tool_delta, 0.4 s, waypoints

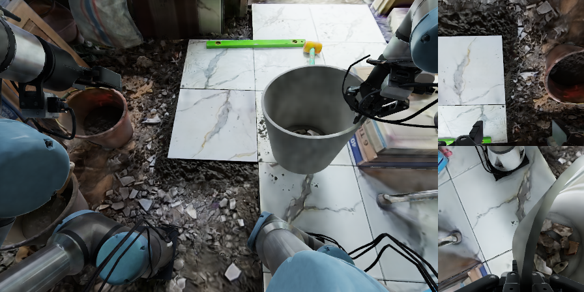R 372 435 282, 8 98 -18, -86 16 48, 7. L -290 339 323, 3 87 49, -100 1 6, 87. Camera 770, -2 90 43, 100 2 0

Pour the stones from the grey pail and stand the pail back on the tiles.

R571539463550491466493
